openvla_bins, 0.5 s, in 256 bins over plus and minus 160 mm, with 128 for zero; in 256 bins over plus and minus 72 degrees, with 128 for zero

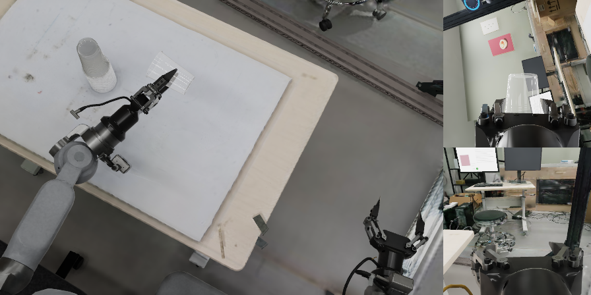R 392 129 1147, 33 -76 56, 94 32 -11, 88. L -108 -164 1172, 74 -67 5, -5 2 100, 59. Camera 1271, 0 -33 -94

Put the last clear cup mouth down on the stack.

128 128 128 128 128 128 255 66 88 106 96 174 101 165
